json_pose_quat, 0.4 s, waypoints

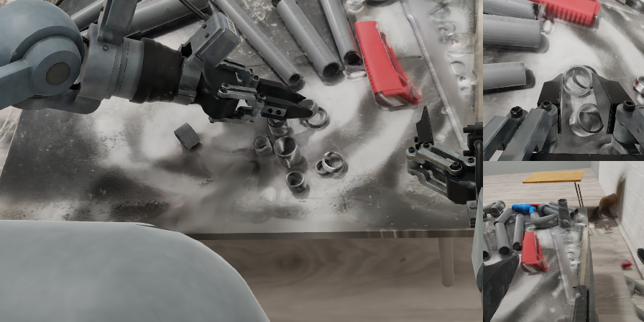R 416 -213 116, 95 14 -29, 14 -99 -3, 101. L 489 -18 17, 15 -80 -58, -88 -37 30, 26. Camera -3 -199 699, 50 29 -82, 15 -96 -25
{"right": {"position": [0.416, -0.213, 0.116], "rotation": [0.053, -0.801, -0.047, -0.594], "gripper": 0.101}, "left": {"position": [0.489, -0.018, 0.017], "rotation": [0.353, 0.776, -0.434, 0.292], "gripper": 0.026}}

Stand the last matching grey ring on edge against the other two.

{"left": {"position": [0.487, -0.014, 0.053], "rotation": [0.336, 0.762, -0.461, 0.306], "gripper": 0.021}}
